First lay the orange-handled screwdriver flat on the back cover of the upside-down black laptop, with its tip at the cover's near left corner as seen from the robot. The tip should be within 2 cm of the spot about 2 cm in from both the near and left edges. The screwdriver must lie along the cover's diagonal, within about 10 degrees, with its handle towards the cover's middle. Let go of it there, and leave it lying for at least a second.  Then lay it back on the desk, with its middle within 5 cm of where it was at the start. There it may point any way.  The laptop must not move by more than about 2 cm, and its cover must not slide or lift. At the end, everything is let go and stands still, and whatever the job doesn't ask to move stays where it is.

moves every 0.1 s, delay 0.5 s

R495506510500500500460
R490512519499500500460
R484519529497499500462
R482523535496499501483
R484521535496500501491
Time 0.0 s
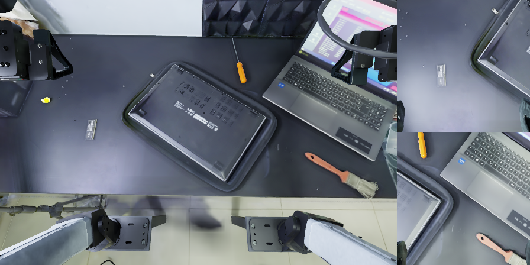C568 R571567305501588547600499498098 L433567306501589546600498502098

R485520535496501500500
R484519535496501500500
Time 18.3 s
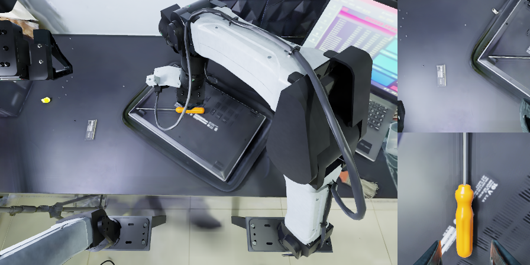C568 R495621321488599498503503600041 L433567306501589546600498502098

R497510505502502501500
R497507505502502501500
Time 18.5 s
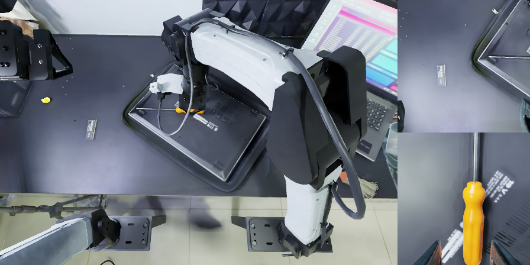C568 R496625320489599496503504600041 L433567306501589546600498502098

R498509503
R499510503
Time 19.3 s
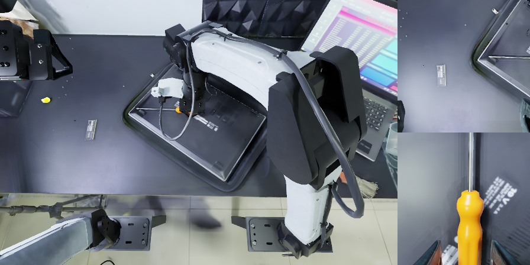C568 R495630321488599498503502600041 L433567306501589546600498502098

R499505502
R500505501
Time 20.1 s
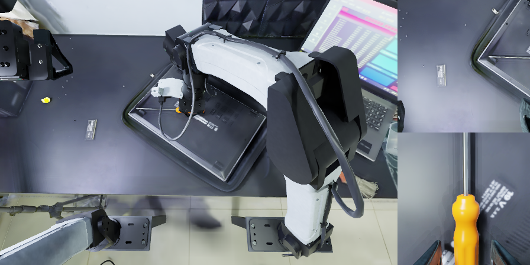C568 R494631322487599499505501600041 L433567306501589546600498502098

hold
hold
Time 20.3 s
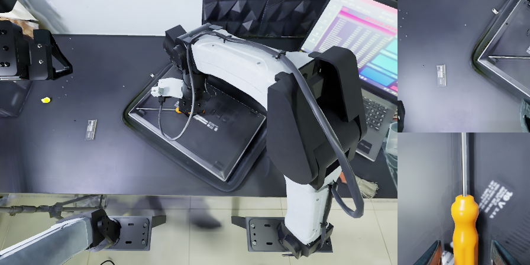C568 R494631322487599500505501600041 L433567306501589546600498502098

hold
hold
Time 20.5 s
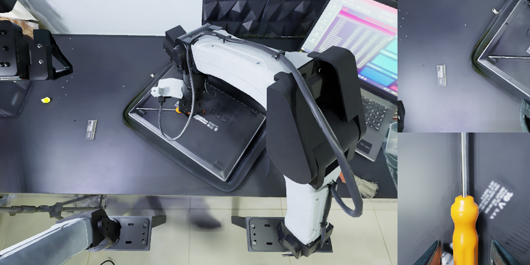C568 R494631322487599499505501600041 L433567306501589546600498502098

R500500500500500500470
R500500500500500500470
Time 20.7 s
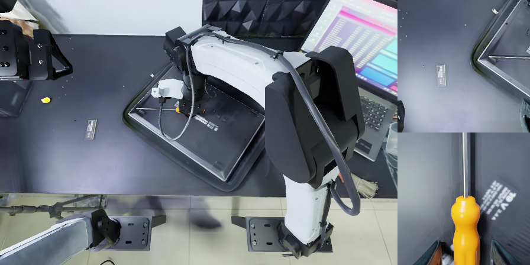C568 R495632322487599499505502600041 L433567306501589546600498502098

R500500500500500500484
R500500500500500500492
R500500500500500500492
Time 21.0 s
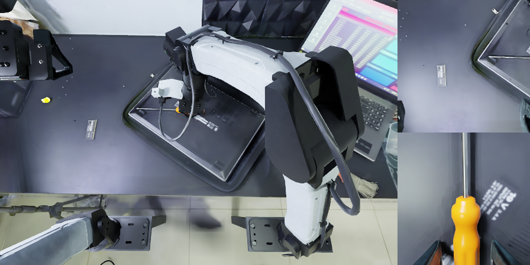C568 R495632322487599499505502600041 L433567306501589546600498502098

R500500500500500500492
hold
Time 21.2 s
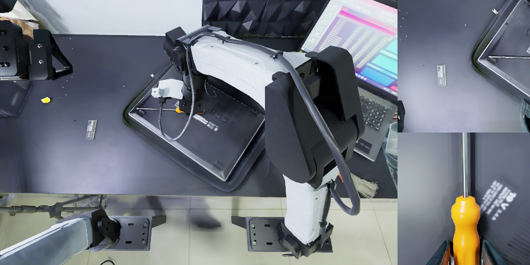C568 R495632322488599499505502600023 L433567306501589546600498502098

hold
R501492500
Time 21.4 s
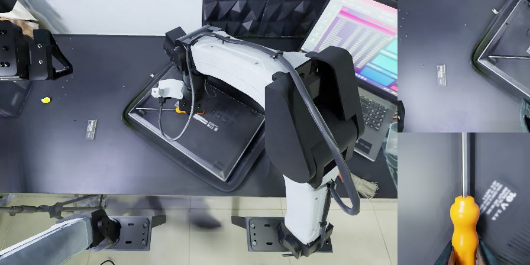C568 R495632322488599499505502600019 L433567306501589546600498502098

R501484501
R508472507500504500490
R514460514501509501490
R523462522501516501490
R532469526501522501490
R536478527500526501490
R535483527501527501490
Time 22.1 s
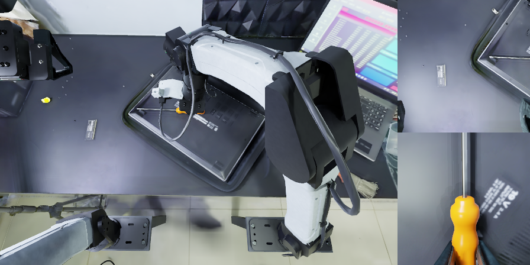C568 R495631321488599498505503600019 L433567306501589546600498502098

R533486529501527501490
R532489530502527501490
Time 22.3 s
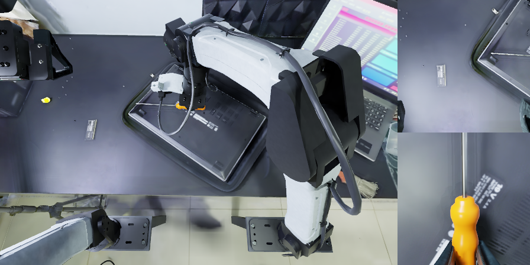C568 R496626324488599499509502600019 L433567306501589546600498502098

R532492532502527501490
R533494531501527501490
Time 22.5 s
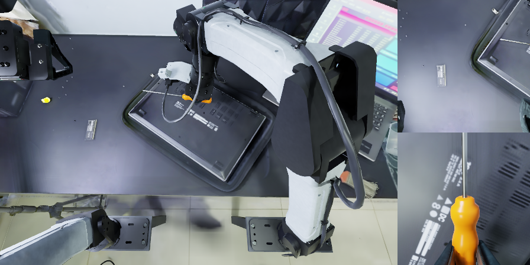C568 R502623328488599501521502598019 L433567306501589546600498502098

R533494532502527501490
R533493532502527501490
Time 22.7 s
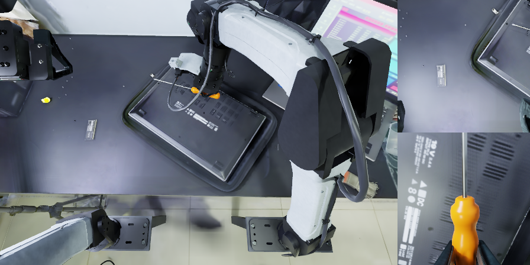C568 R508622332488599502534502594019 L433567306501589546600498502098

R533492532502527501490
R533492533502527501490
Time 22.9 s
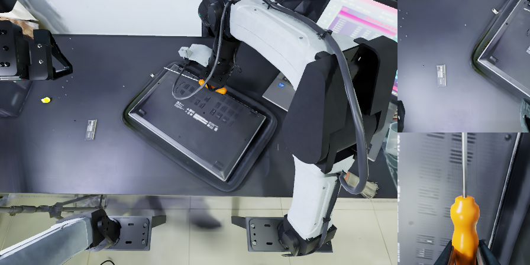C568 R513621337488599504547502588019 L433567306501589546600498502098

R534494532502528501490
R535497530502528501490
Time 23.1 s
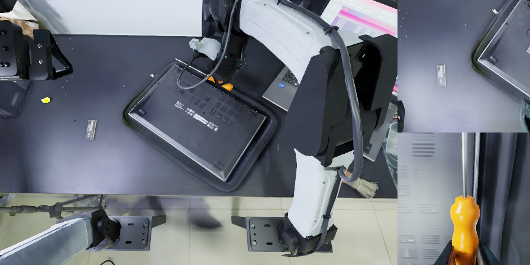C568 R518621341489599506558502581019 L433567306501589546600498502098

R531508526502525500490
R527516523502522500490
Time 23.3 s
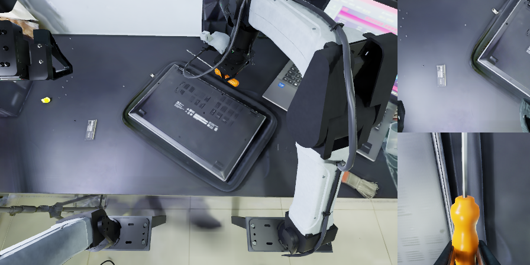C568 R524621346490599508569502572019 L433567306501589546600498502098

R521518520502517500490
R513519518503511500490
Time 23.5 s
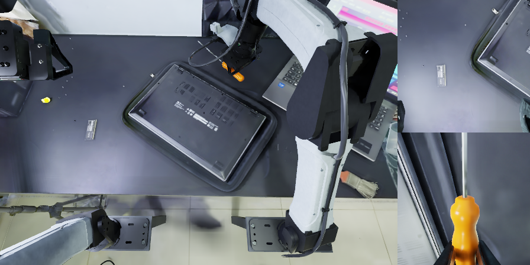C568 R529621351490599510578501562019 L433567306501589546600498502098

R506516515504506500490
R503513512505503500490
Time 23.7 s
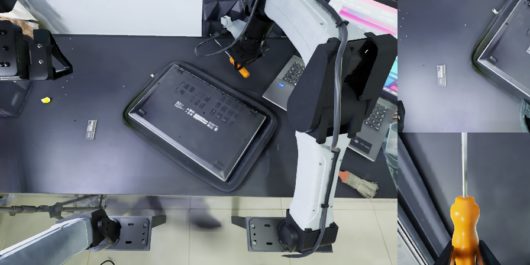C568 R534622356492599511586501551019 L433567306501589546600498502098

R502513509504502500490
R502511508504502501490
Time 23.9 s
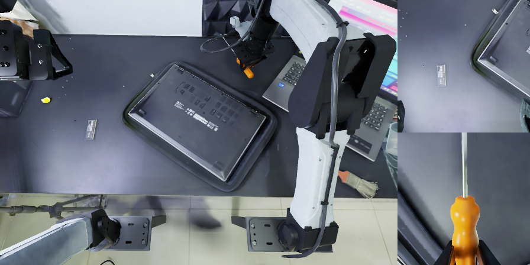C568 R539626358494599510591502541019 L433567306501589546600498502098

R502507509505501501490
R501506509504501500490
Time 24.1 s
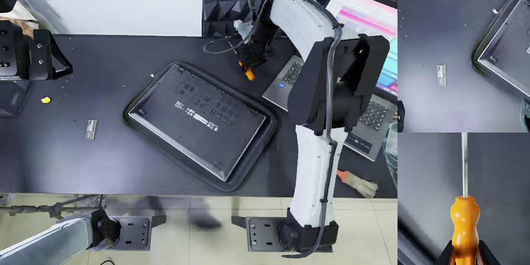C568 R541630359494599510593502536019 L433567306501589546600498502098

R501503509504501500490
R501503509504501500490
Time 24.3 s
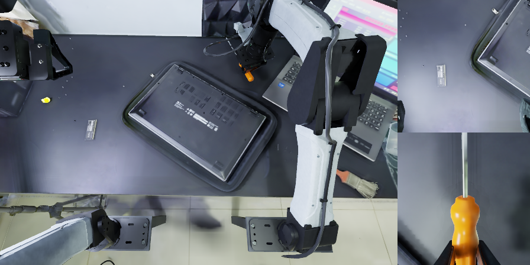C568 R541633360495599510594502535019 L433567306501589546600498502098

R502506507503501500490
R502506505
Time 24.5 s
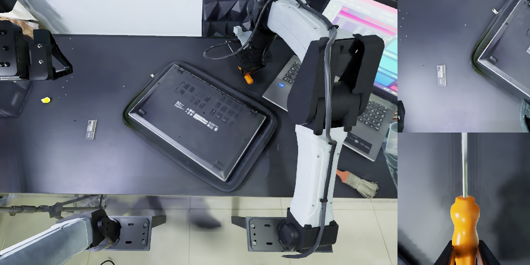C568 R541635359495599510594502535019 L433567306501589546600498502098

R502503505
R502501505
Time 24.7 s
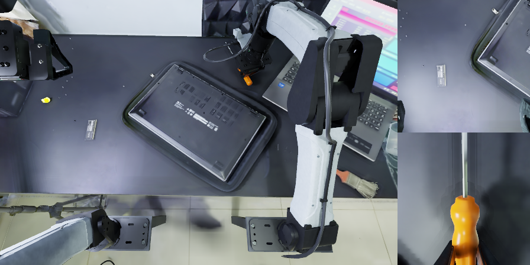C568 R541637359495599510594502535019 L433567306501589546600498502098

R502499505
R502499505
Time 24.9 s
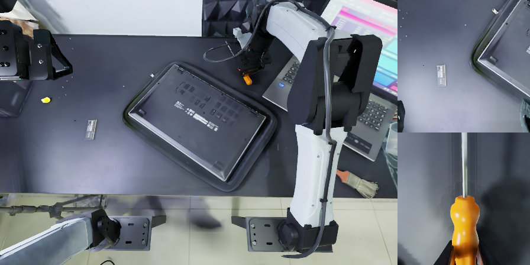C568 R541637360494599512594501534019 L433567306501589546600498502098

R502499505
R501499504
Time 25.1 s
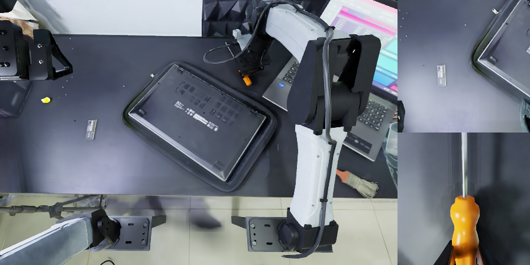C568 R541639360494599512594501534019 L433567306501589546600498502098

R500499503
R500500502
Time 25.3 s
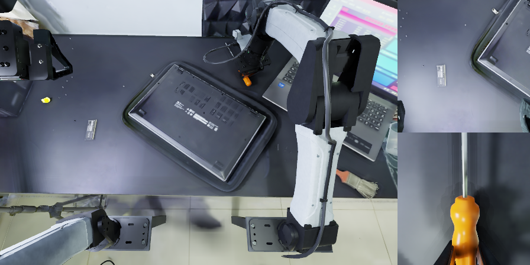C568 R541639360494599512594501534019 L433567306501589546600498502098

hold
hold
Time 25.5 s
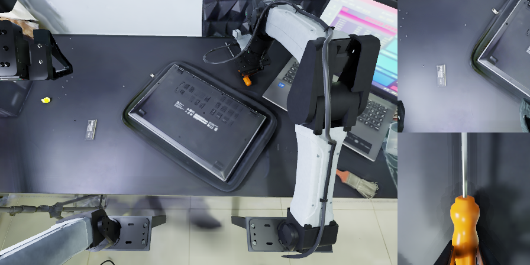C568 R541639360494599512594501534019 L433567306501589546600498502098

hold
hold
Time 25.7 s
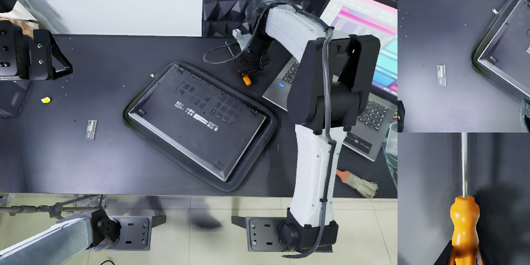C568 R541639361494599513594501534019 L433567306501589546600498502098

R500500500500500500515
R500500500500500500515
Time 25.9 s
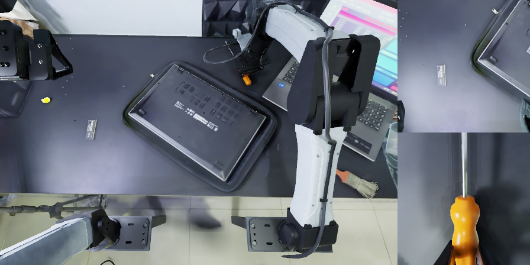C568 R541639361494599513594501534019 L433567306501589546600498502098

R500500500500500500512
hold
hold
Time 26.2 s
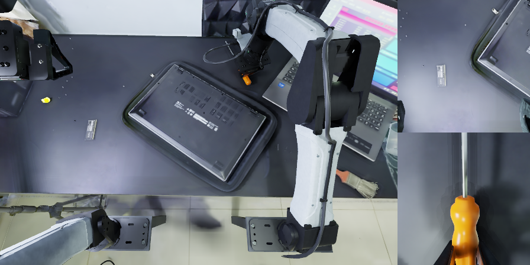C568 R541639361494599513594501534019 L433567306501589546600498502098

hold
R500492500
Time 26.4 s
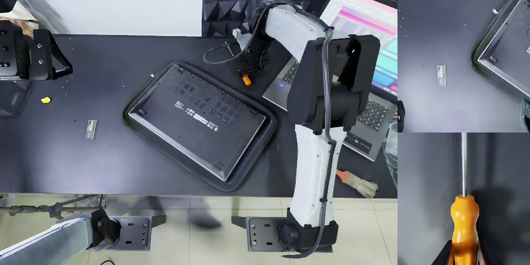C568 R541639361494599513594501534027 L433567306501589546600498502098

R500484500
R500468501
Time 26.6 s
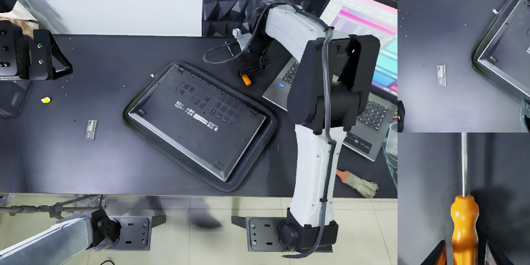C568 R541639361494599513594501534033 L433567306501589546600498502098

R500455501
R500448499
R501448494
R502461489496500500500
R502474485494500500500
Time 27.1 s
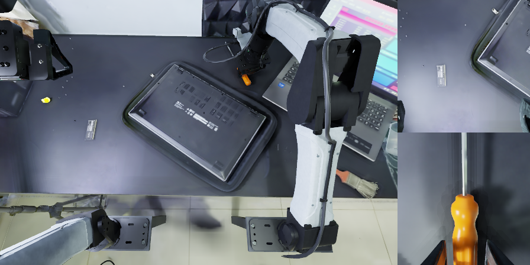C568 R541637362494599514594501534033 L433567306501589546600498502098

R502489484493500499500
R502497488494500499500
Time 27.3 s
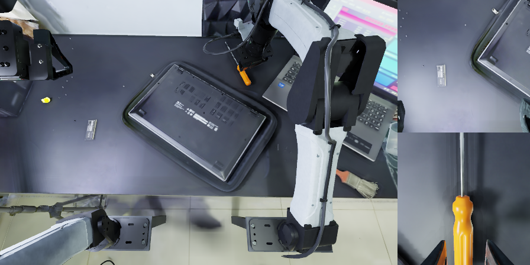C568 R541629364494598517594500534033 L433567306501589546600498502098

R502501490495500499500
R501500493497500500500
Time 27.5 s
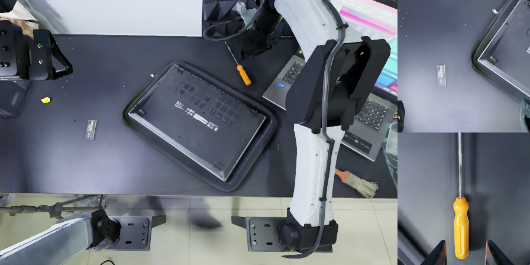C568 R540620366493598520594499534033 L433567306501589546600498502098

R501497496
R501496498
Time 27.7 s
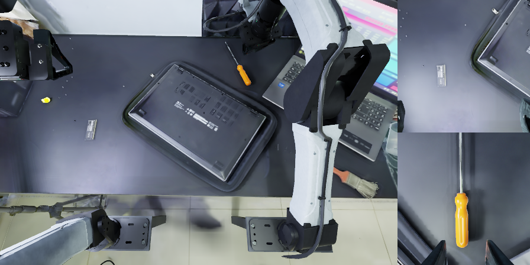C568 R541615365493598519594500534033 L433567306501589546600498502098

R501496498
R501496500
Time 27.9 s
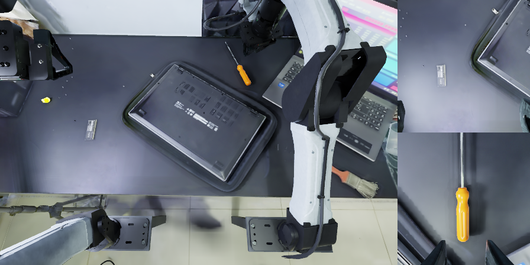C568 R541615363494598516594500534033 L433567306501589546600498502098

hold
hold
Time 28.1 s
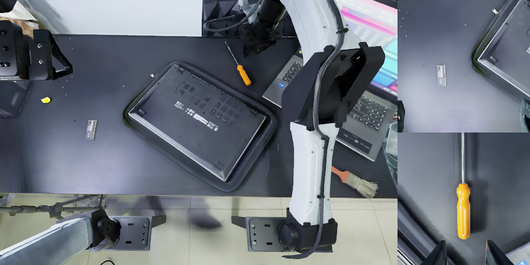C568 R541616363494599515594501534033 L433567306501589546600498502098

hold
hold
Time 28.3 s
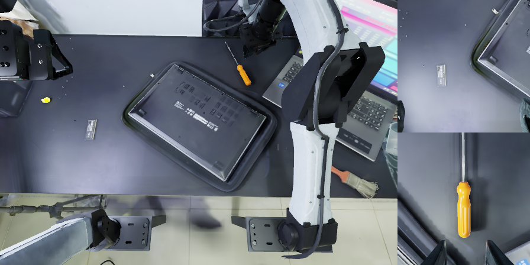C568 R541615362494599514594501534033 L433567306501589546600498502098

hold
hold
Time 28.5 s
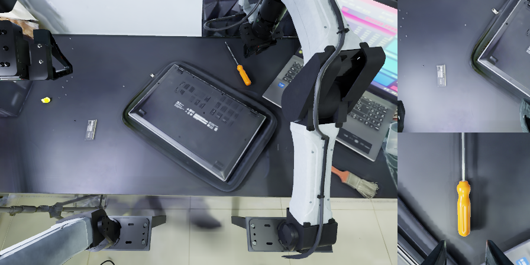C568 R541615362494599514594501534033 L433567306501589546600498502098

hold
hold
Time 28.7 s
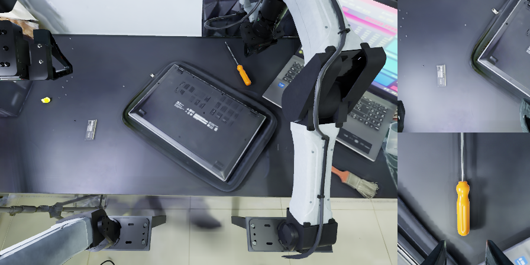C568 R541614362494599515594501534033 L433567306501589546600498502098

hold
hold
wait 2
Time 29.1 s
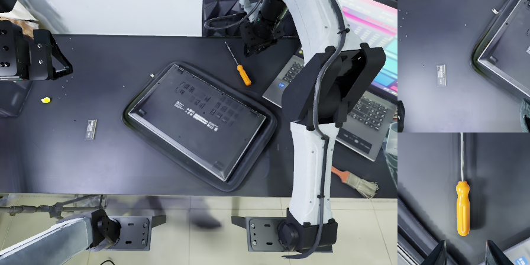C568 R541615362494599514594501534033 L433567306501589546600498502098

hold
hold
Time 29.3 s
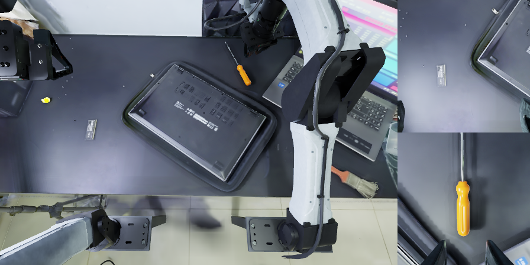C568 R541615362494599514594501534033 L433567306501589546600498502098

hold
hold
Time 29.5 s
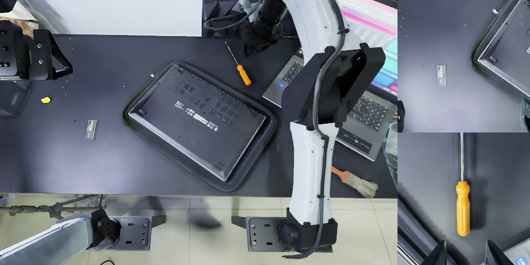C568 R541615362494599514594501534033 L433567306501589546600498502098

done
